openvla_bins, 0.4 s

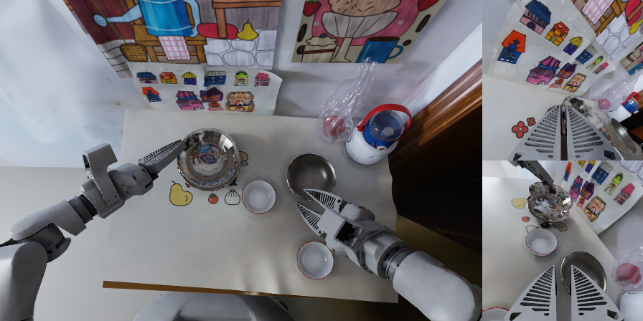R 149 91 684, -40 -29 87, 51 -86 -5, 26. L -153 -36 735, 66 -52 54, 69 13 -71, 7. Base. Camera 769, -2 -32 -95

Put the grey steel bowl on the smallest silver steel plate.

126 129 127 127 127 128 57 128 128 130 128 127 128 0 128 128 128
